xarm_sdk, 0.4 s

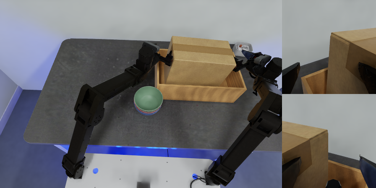R 557 -455 225, 86 51 -5, 51 -86 -5, 87. L 556 -70 239, 85 -52 -11, -52 -85 3, 86. Camera -85 24 824, 53 1 -85, 4 -100 2
right.set_servo_cartesian([557.1, -454.7, 224.6, -135.9, -85.9, -13.2])
right.set_gripper_position(839)
left.set_servo_cartesian([555.5, -69.9, 238.9, 164.2, -83.7, -15.7])
left.set_gripper_position(836)

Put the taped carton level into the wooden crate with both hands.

right.set_servo_cartesian([553.8, -447.4, 194.4, -131.9, -85.9, -15.2])
right.set_gripper_position(850)
left.set_servo_cartesian([555.0, -74.2, 197.3, 154.3, -85.6, -6.3])
left.set_gripper_position(850)
